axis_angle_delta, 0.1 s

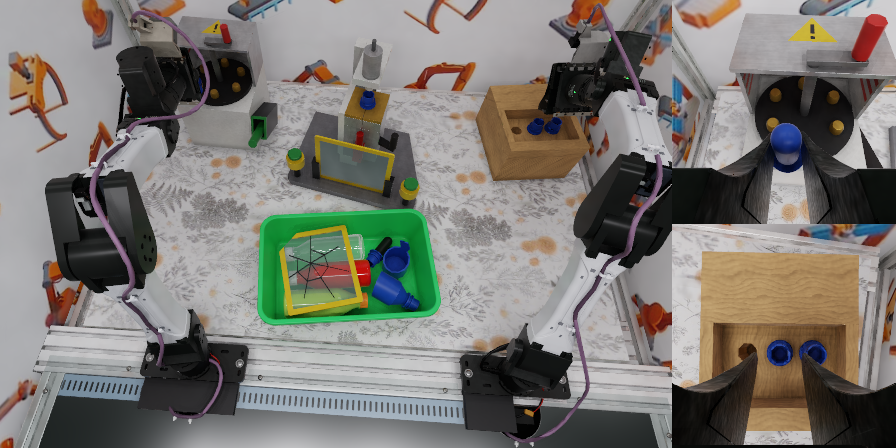R 562 -418 178, 77 8 -63, 11 -99 0, 39. L 537 369 243, 99 -1 -17, 0 -100 3, 22. Camera -131 35 850, 47 1 -88, 5 -100 1

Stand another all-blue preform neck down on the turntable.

right position: -0.3 0.0 -2.0; rotation: -0.03 1.00 0.03 2.7; gripper: 4.0
left position: 2.4 1.8 0.4; rotation: 0.37 -0.78 0.51 4.9; gripper: 1.0
